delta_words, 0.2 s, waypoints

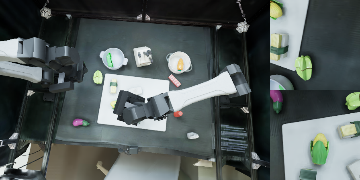R -11 730 62, -58 80 15, 28 2 96, 74. L -252 695 245, 27 95 -15, -96 26 -10, 57. Camera 827, 1 98 21, 100 -1 0

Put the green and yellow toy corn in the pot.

R left 2 down 1 near 1 tipaway 0 close 1 L tipaway 0 close 1
